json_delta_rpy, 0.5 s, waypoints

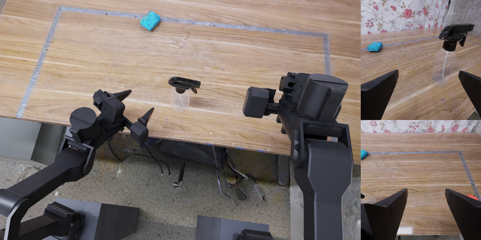R 358 -256 272, 77 -2 -64, -2 -100 0, 54. L 354 97 133, 80 -55 -25, -55 -83 6, 86. Camera 71 -43 812, 34 2 -94, 12 -99 2

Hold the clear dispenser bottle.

{"right": {"position": {"x": 0.0, "y": 0.1, "z": 0.0}, "grip": 0.63}, "left": {"position": {"x": -1.4, "y": -44.8, "z": -38.6}, "rotation": {"roll": -2.6, "pitch": -7.7, "yaw": -9.6}}}
